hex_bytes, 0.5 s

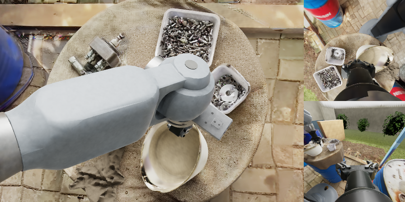R 461 667 -4, -29 57 77, 93 -2 36, 102. L -49 795 127, 0 100 -1, -60 -1 -80, 3. Camera 881, -17 96 22, 99 17 0

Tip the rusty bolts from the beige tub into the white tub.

8008008008008008000007EF8099DB5B77FA82AFFF
